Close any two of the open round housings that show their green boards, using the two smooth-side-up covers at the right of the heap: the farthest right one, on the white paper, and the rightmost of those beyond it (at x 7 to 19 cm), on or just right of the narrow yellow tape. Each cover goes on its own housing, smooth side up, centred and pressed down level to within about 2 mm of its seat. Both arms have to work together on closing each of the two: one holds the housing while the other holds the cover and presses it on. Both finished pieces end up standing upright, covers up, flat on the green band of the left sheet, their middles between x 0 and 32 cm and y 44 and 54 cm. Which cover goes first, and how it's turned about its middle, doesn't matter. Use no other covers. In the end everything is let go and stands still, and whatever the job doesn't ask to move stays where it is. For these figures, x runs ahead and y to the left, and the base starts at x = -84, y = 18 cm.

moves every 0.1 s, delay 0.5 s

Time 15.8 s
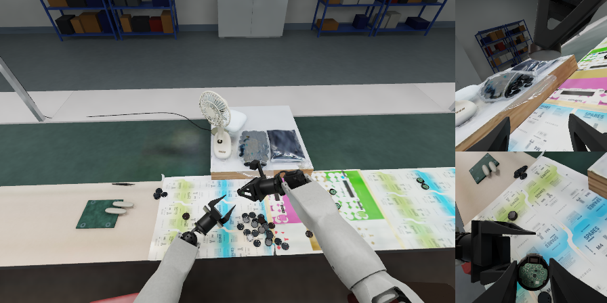C547 R511685369419555519547543577029e586644255 L504697368570489570569537438052e453652235 E500547

R495506499
R493504499
R494504499 Le494499502
R496503499 Le494499502
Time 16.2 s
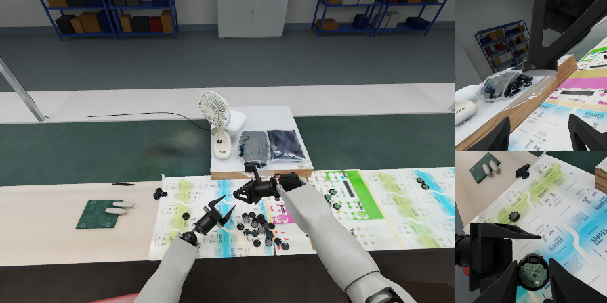C547 R509688369418555519547544577029e583645255 L504697368570489570569537438052e453652235 E500547

R497501500
L494497504
L498498502
hold
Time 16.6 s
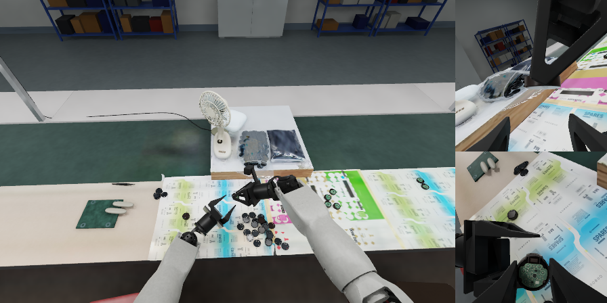C547 R507690368418555519547544577029e582645255 L505697368570489570568537437052e453652235 E500547

hold
hold
hold
hold
